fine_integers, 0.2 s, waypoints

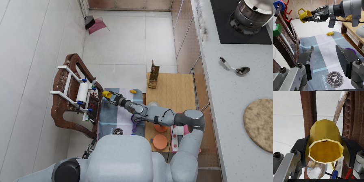R 508 200 253, 45 86 -22, -89 45 -8, 46. L 181 195 329, 91 -19 -37, -20 -98 0, 34. Camera 28 -34 1420, 41 2 -91, 5 -100 1
50804,19975,25281,-10204,15402,7144,4586,18090,19533,32859,24970,-2551,16902,3407

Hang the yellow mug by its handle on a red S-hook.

49996,22974,27374,-8861,14387,7658,0,18087,19519,32907,24967,-2576,16907,3424
